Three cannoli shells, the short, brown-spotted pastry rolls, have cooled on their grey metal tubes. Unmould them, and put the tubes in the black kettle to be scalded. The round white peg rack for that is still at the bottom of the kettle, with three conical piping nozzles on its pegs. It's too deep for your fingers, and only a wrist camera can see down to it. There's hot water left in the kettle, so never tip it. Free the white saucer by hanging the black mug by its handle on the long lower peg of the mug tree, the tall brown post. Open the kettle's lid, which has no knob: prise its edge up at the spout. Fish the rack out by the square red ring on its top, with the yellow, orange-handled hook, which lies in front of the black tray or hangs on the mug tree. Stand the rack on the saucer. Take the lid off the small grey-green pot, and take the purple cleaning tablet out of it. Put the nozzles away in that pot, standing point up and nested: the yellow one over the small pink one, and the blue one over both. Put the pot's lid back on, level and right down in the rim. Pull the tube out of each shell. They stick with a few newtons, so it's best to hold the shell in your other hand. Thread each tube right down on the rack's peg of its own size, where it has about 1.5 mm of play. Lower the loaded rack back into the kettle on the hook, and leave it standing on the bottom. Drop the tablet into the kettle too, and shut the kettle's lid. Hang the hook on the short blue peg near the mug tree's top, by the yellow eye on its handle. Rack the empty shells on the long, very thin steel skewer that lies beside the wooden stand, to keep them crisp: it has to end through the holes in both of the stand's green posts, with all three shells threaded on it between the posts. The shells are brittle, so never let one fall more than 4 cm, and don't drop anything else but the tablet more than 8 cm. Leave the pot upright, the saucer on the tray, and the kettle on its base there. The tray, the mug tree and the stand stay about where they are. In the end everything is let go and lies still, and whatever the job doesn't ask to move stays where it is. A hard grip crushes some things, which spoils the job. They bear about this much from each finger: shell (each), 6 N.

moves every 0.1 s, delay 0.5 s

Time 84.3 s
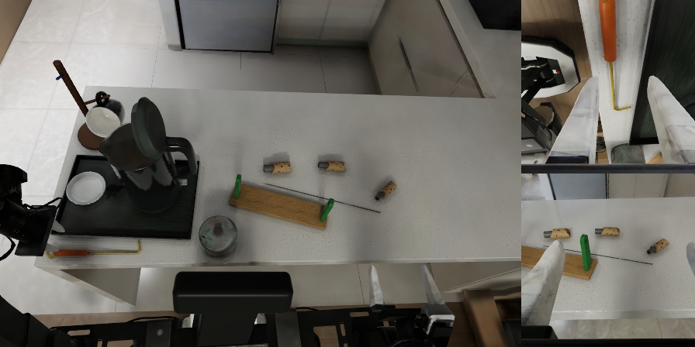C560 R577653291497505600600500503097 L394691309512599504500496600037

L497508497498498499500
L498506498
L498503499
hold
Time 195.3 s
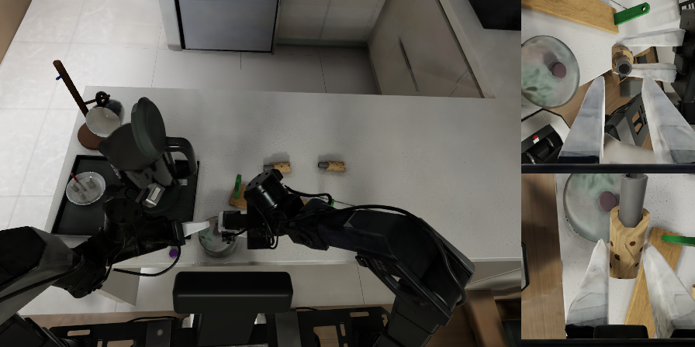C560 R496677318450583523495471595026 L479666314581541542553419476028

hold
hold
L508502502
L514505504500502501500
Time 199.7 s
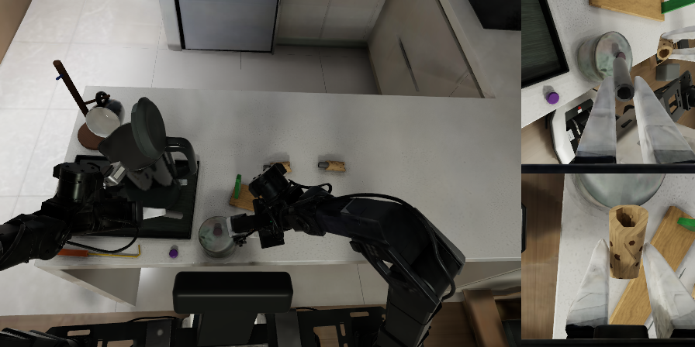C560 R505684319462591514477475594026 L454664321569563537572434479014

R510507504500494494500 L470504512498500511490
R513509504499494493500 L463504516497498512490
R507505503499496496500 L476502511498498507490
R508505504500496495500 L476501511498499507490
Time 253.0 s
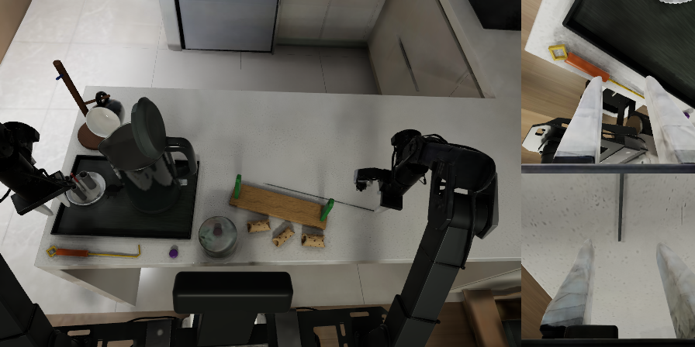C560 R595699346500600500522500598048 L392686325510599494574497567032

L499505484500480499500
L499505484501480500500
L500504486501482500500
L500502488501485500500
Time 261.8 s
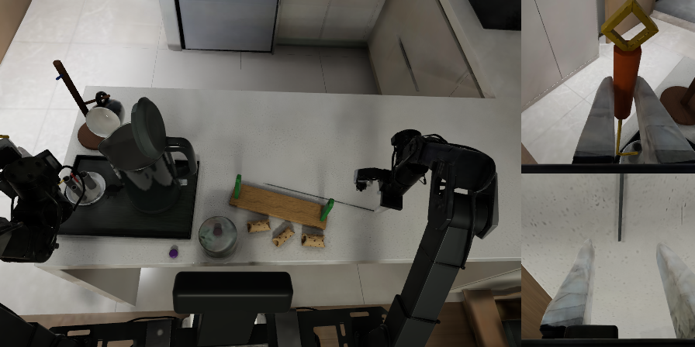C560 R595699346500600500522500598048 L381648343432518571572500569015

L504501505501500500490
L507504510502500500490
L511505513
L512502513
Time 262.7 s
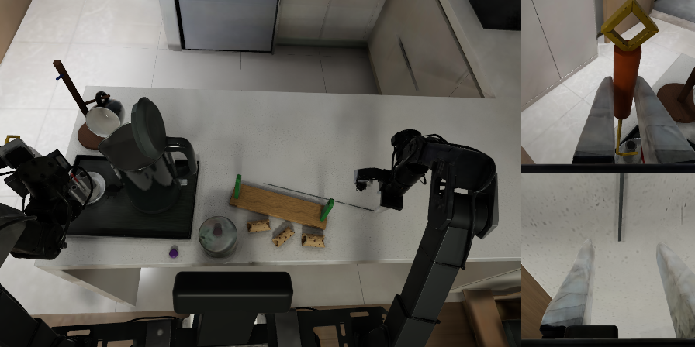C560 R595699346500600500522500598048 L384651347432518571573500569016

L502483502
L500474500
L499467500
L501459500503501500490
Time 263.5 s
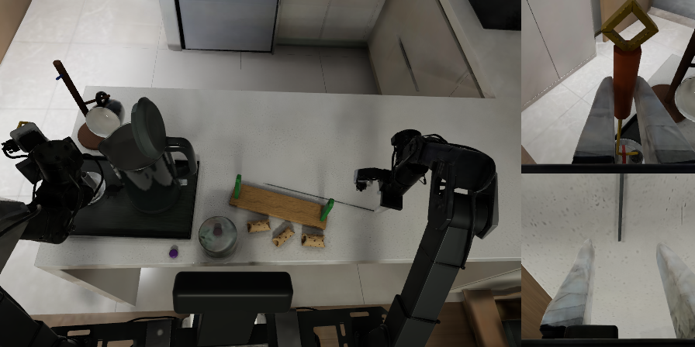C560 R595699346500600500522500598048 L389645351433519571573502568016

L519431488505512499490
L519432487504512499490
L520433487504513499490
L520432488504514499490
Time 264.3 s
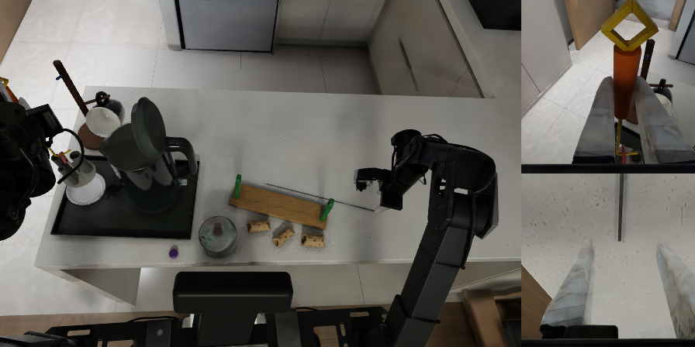C560 R595699346500600500522500598048 L400607346453521586588502547016

L525473512502518500490
L525487517502518500490
L523492518503517499490
L513495512502510499490
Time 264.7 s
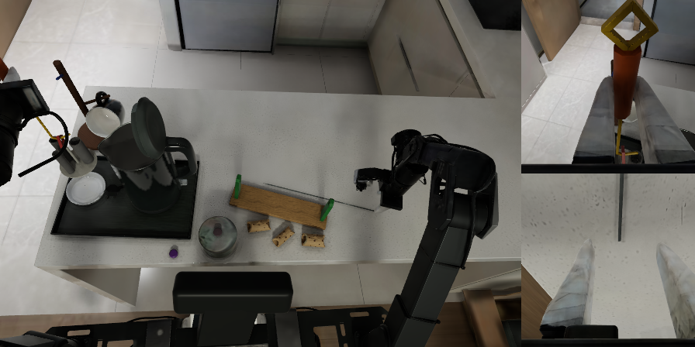C560 R595699346500600500522500598048 L410586344475520595597501525016

L510497510502508500490
L512496509503509500490
L512497509502508499490
L509499508501506499490
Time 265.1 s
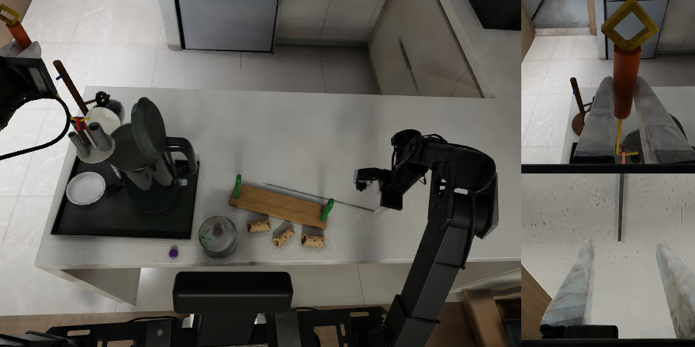C560 R595699346500600500522500598048 L422581350502519598600500498016

L506500505502504499490
L504499501503501500490
L503500498
L503500497
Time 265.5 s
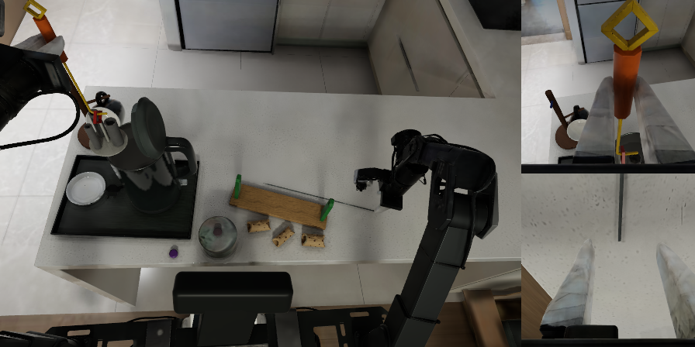C560 R595699346500600500522500598048 L428582354514519597599500485016

L504498497502501499490
L504498497
L502497497
L501495497
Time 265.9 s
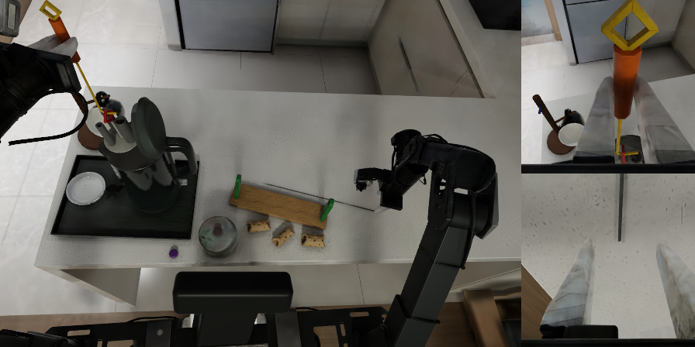C560 R595699346500600500522500598048 L430585356517520597598500482016

L499493497503499499490
L499492498503499499490
L499492497
L499494498
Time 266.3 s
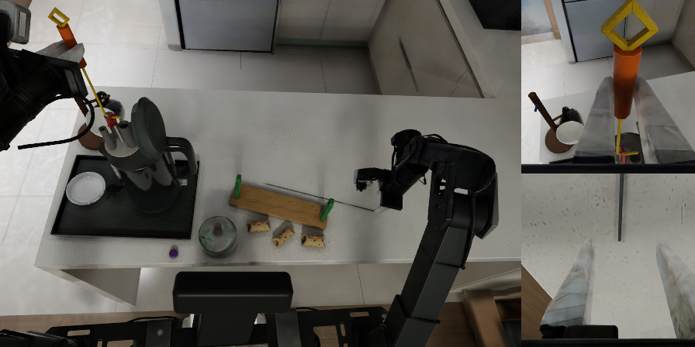C560 R595699346500600500522500598048 L431587356519520596598500481016

L500495499
L500497500
hold
hold
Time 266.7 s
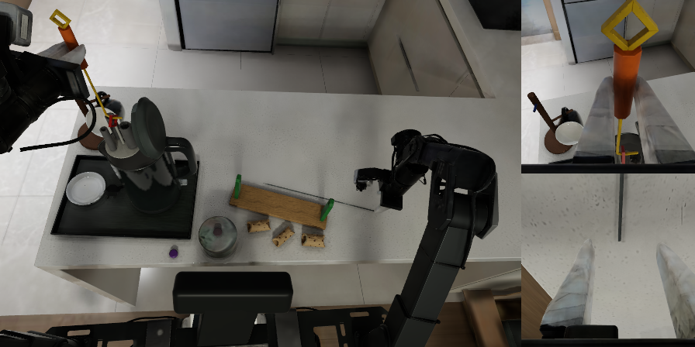C560 R595699346500600500522500598048 L431587356518519597598500482016

hold
hold
hold
L501504501
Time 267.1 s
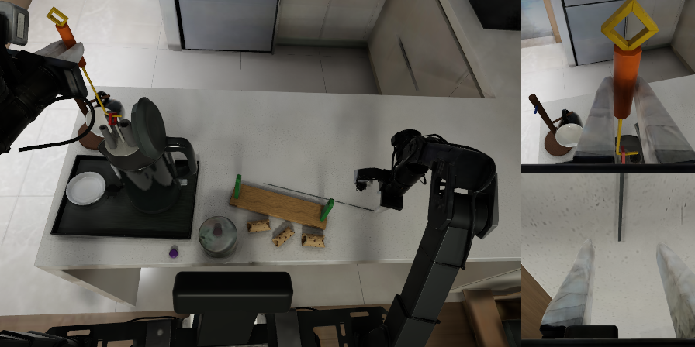C560 R595699346500600500522500598048 L431586355518517597598500482016

L502507502
L502510501
L502511501
L502514500
L502518499
L502526499
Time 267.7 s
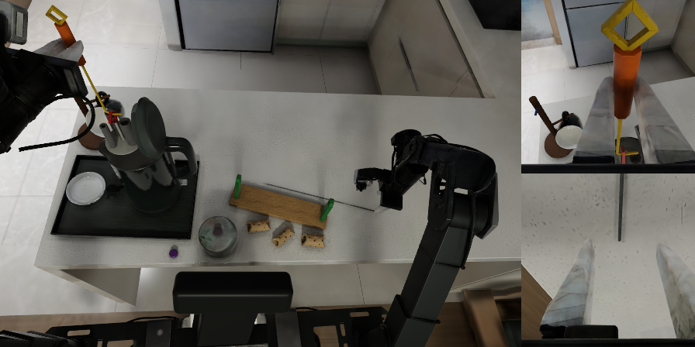C560 R595699346500600500522500598048 L431585356518516597598500482016

L502532500
L503538500
L503542499
L502531499
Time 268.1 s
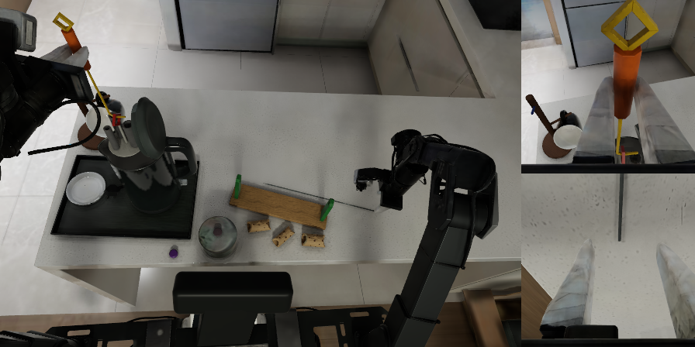C560 R595699346500600500522500598048 L432590356518516597598499482016

L502531499
L503533500
L503534500498501501490
L503538500496501501490
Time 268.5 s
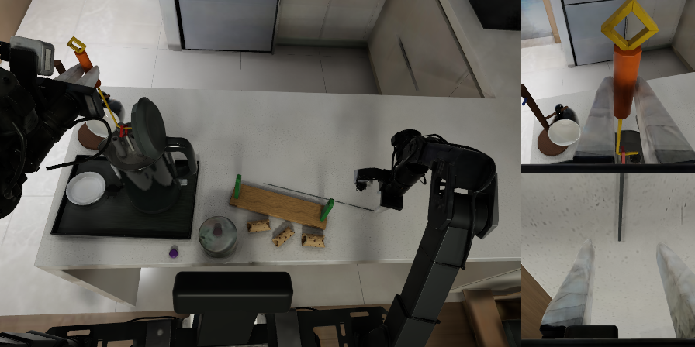C560 R595699346500600500522500598048 L433602357518516597598499482016

L503539501
L503530500
L503532500
L503533500
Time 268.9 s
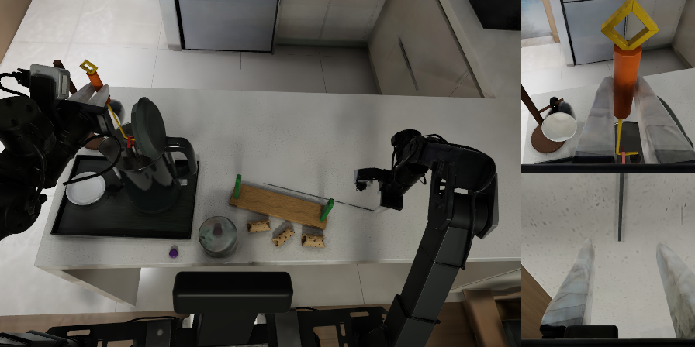C560 R595699346500600500522500598048 L434613356518516597598499482016

L504538499
L505541499
L503533499
L502525499
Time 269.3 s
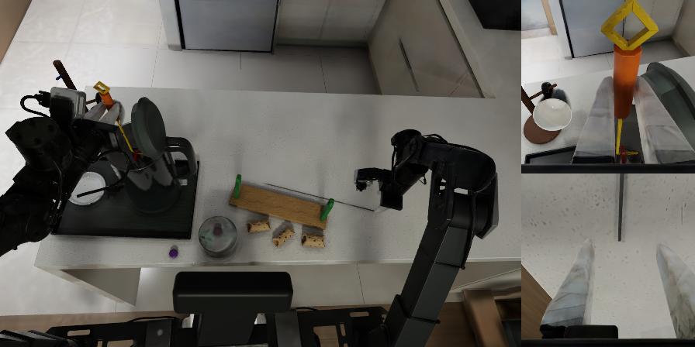C560 R595699346500600500522500598048 L435623357518517597598499482016

L500514499
L500512499
L500511499
L500510499
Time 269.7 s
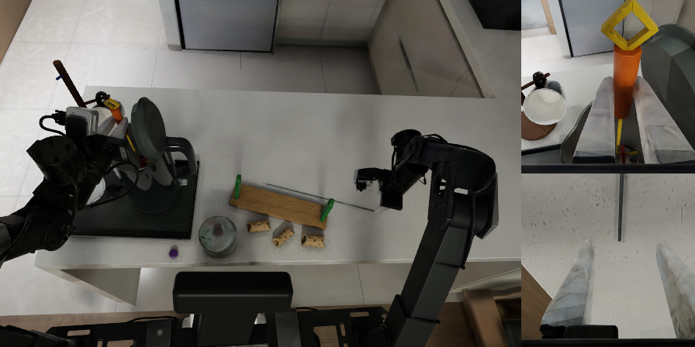C560 R595699346500600500522500598048 L436635357518518597598499482016

L499511500
L498511500
L494511500
L492512500498500502490
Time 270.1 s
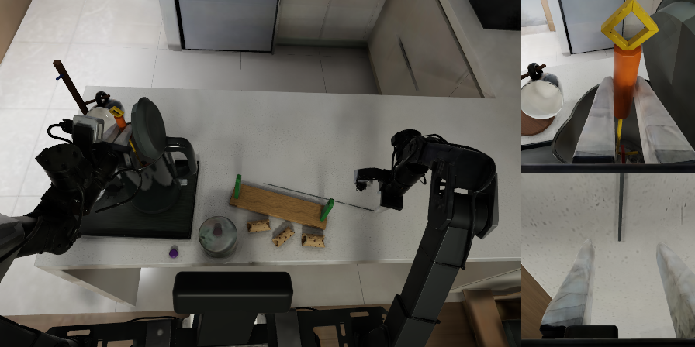C560 R595699346500600500522500598048 L436638357518517597598499482016

L488513501
L487513502
L484511502
L482509503
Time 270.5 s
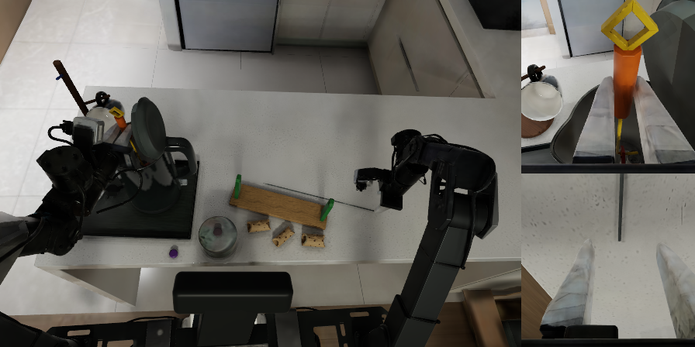C560 R595699346500600500522500598048 L436638357519515597598498481016

L482507502
L484506502
L490502501
L495497500
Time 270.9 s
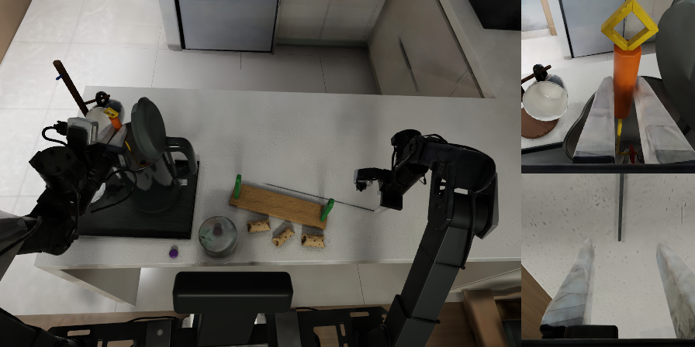C560 R595699346500600500522500598048 L432639358519515597598499481016

L498485499
L498476499
L505463496
L513454493500500499490
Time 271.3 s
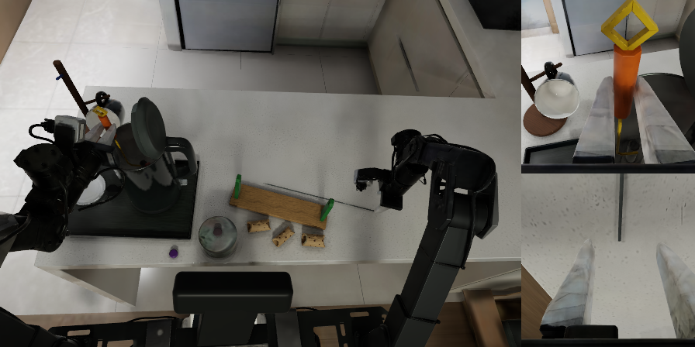C560 R595699346500600500522500598048 L426640359518517597598500482016

L517446491
L517443491
L507442494
L499441496
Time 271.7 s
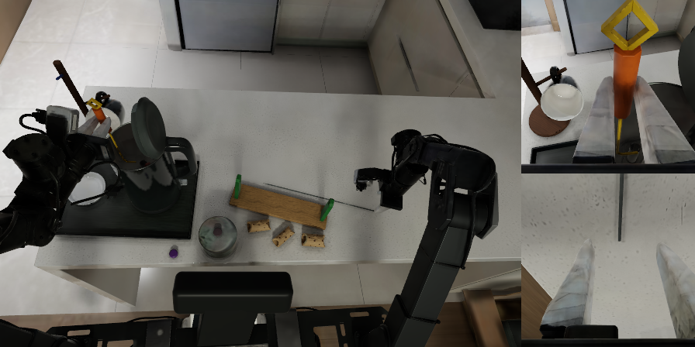C560 R595699346500600500522500598048 L426631358517518597598500482016

L496464498
L497487500
L499507501
L499511502497500501490
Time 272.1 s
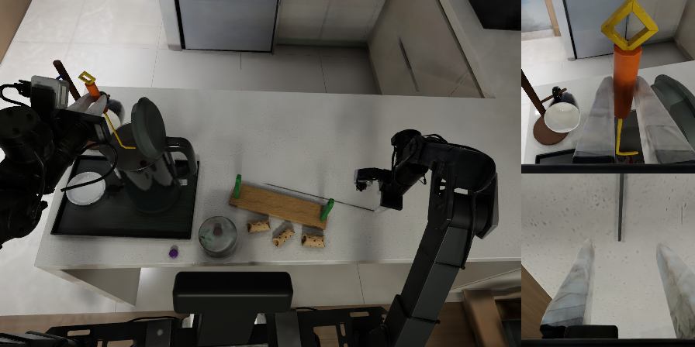C560 R595699346500600500522500598048 L431610356518517597598499482016

L499509501497500501490
L500508501
L500507501
L500504501
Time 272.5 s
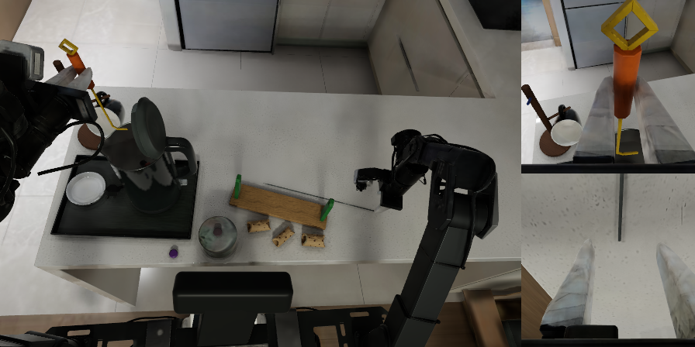C560 R595699346500600500522500598048 L431598355518514597598499482016

L500502500
hold
hold
L487503508497498501490
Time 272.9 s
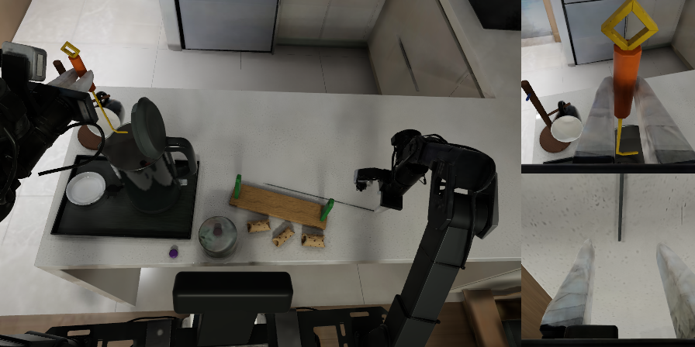C560 R595699346500600500522500598048 L430600355518516597598499482016

L475504517494496501490
L467504522493493501490
L467506522493493501490
L468509520494494501490
L470512519494494501490
L473519517494495501490
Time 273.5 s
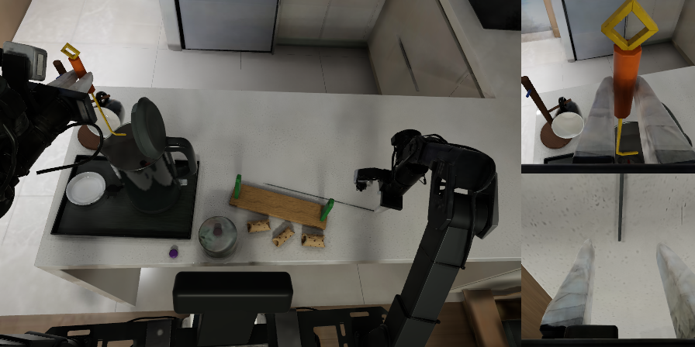C560 R595699346500600500522500598048 L426602357516522596599499484016

L476523515495496500490
L477525514496496500490
L480529512496496501490
L483534511496496501490
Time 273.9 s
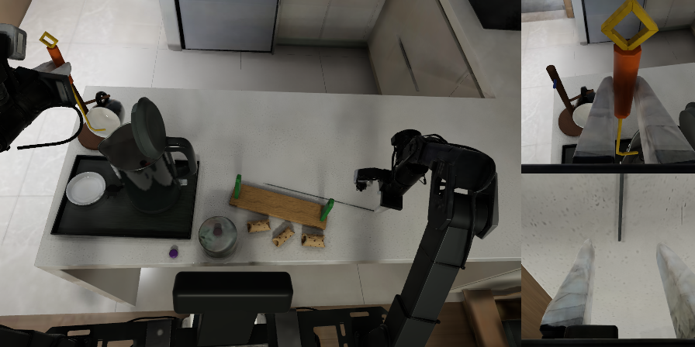C560 R595699346500600500522500598048 L414606365508531595600499492016

L485535509496497500490
L485536509496497500490
L484535508496497500490
L486535508496497501490
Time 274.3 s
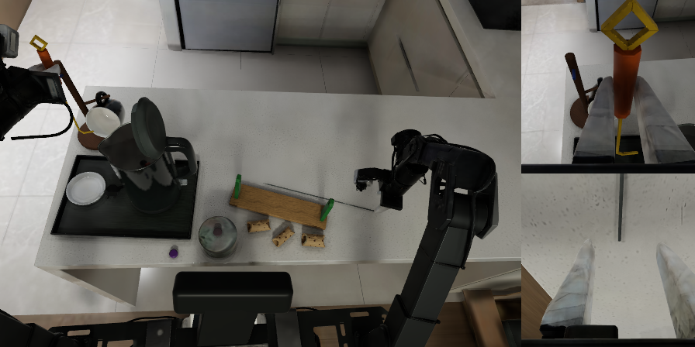C560 R595699346500600500522500598048 L405615370503536593600499497016

L486535508496497501490
L486535508497497500490
L486532507497497500490
L491523504497498501490
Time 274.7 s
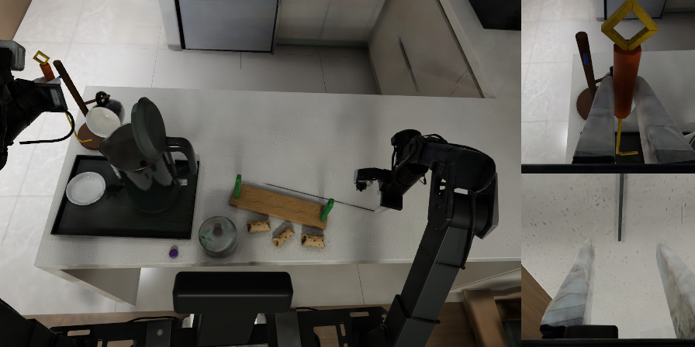C560 R595699346500600500522500598048 L400628373499541591600499501016

L493517505
L494513506499499501490
L493513506
L495513505
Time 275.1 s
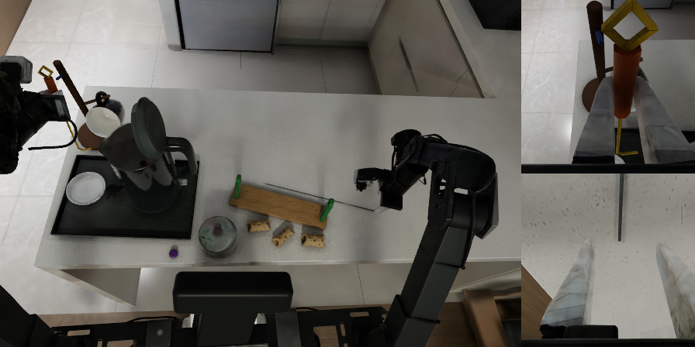C560 R595699346500600500522500598048 L395641376496545589600499505016

L497508506
L500504507
L501503508
L502501508
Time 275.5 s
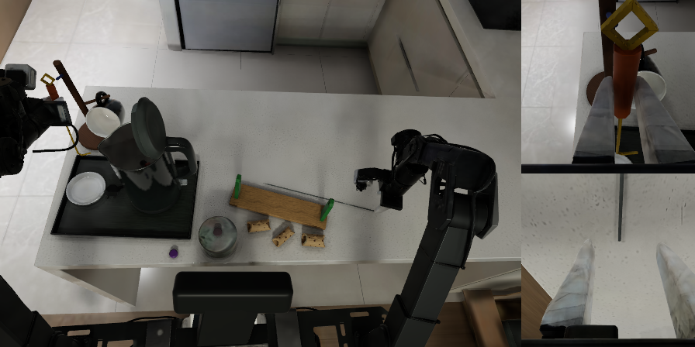C560 R595699346500600500522500598048 L392647378495547588600500506016

L502501508
L502500508
L502499506
L502498503
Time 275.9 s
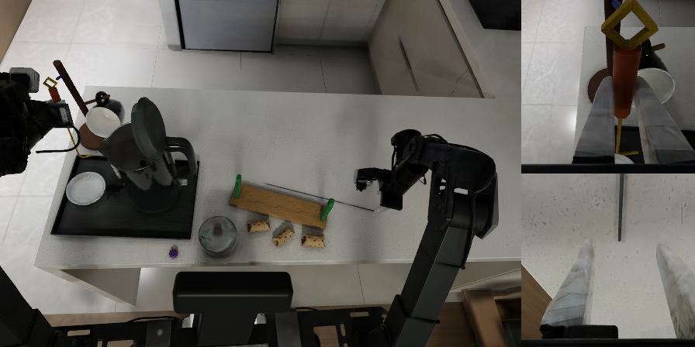C560 R595699346500600500522500598048 L391650380494548588600500507016

L501497502
L501497502
L501497502
L501497501
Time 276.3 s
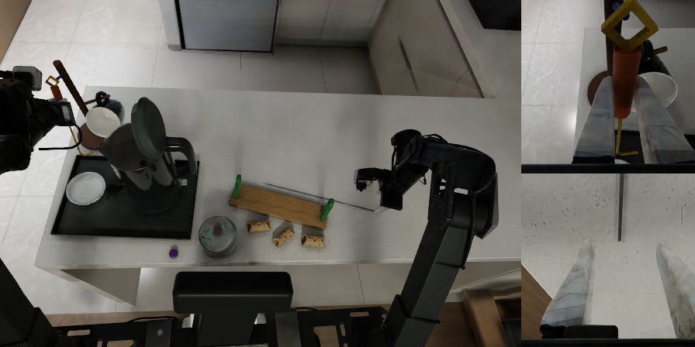C560 R595699346500600500522500598048 L391651382494548588600500506016

L501498501
L501498501
hold
hold
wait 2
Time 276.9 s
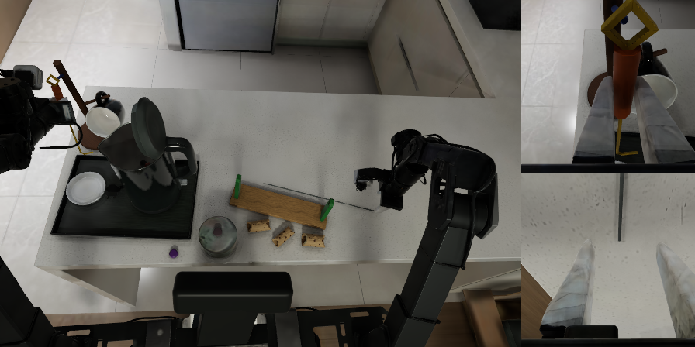C560 R595699346500600500522500598048 L391651383494547588600501507016

L500504503500499499490
L499507506
L499509509
L499509509
L498507509
L497506509
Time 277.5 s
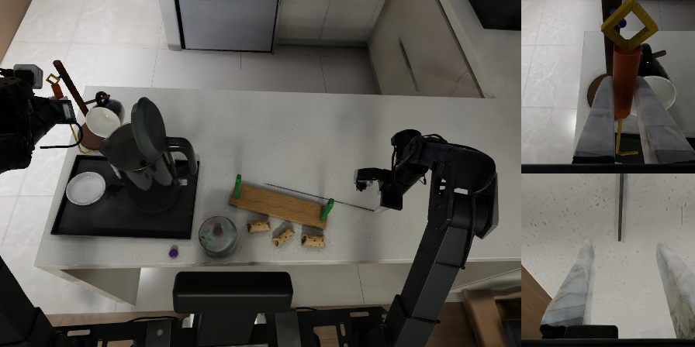C560 R595699346500600500522500598048 L391651383494547588600500507016

L497507510502500499490
L497508510503500499490
L497508510505500500490
L497508509507500500490
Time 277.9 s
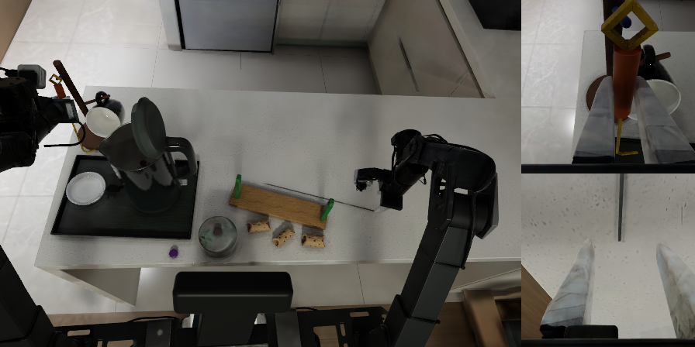C560 R595699346500600500522500598048 L391654386494547588600500507016

L497508507506500500490
L498506503503500500490
L498505503503500500490
L497505504505500500490
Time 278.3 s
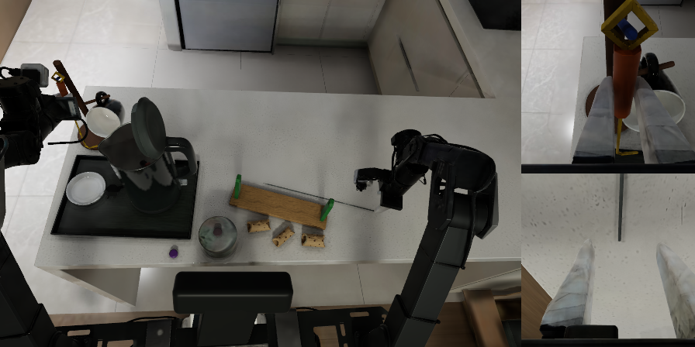C560 R595699346500600500522500598048 L390655390494542590600500507016

L497505506506500500490
L498507505505500500490
L499506502
L499504499
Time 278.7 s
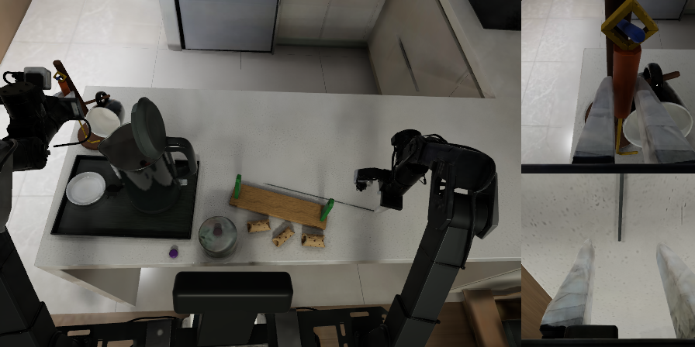C560 R595699346500600500522500598048 L390657393493536593600500507016

L499502499
hold
hold
hold
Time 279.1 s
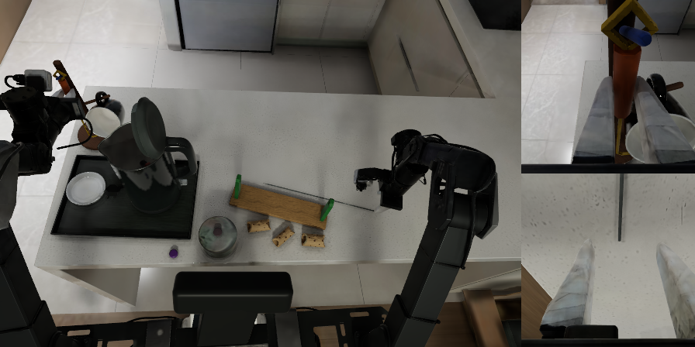C560 R595699346500600500522500598048 L389658395493529595600500507016

R500500500500501499495 L499500499500500499523
R500500499500501500495 L500498499500500500523
R499500499500500500495 L500498499500500500517
R499500500500500500495 L500497498
R500500500500500500495 L500495489
